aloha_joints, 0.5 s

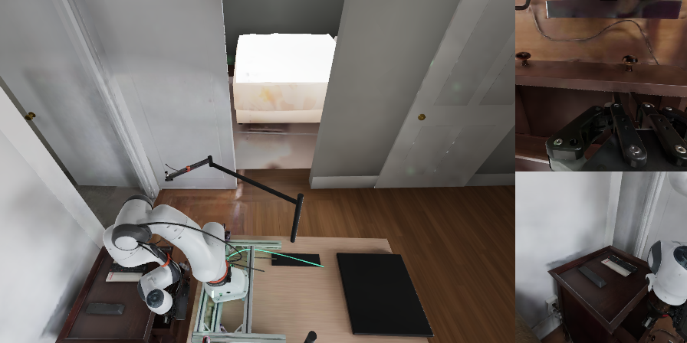R joints -1 33 14 -154 -115 159 125, 238 97 223, 8 -18 -98, -2 98 -19, 18. Camera -218 537 1647, 2 -72 -69, -100 -3 0
[-0.014, 0.571, 0.249, -2.687, -2.001, 2.769, 2.180, 0.20]

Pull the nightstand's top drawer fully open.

[-0.016, 0.662, 0.219, -2.684, -1.897, 2.837, 2.064, 0.20]
